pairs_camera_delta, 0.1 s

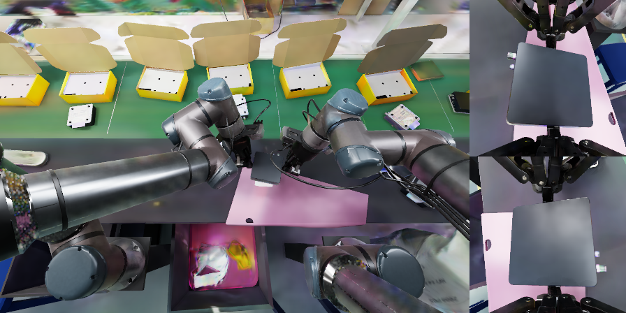R 173 47 678, -27 55 79, 24 -76 61, 0. L 51 32 690, 34 64 69, -22 77 -61, 0. Camera 750, 0 -39 -92

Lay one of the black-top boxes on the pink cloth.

R: position x=+18 y=+8 z=+0 rotation rx=+0.0 ry=-0.1 rz=+0.1 grip=-1 | L: position x=+27 y=+10 z=-2 rotation rx=-0.4 ry=+1.4 rz=-0.1 grip=-1
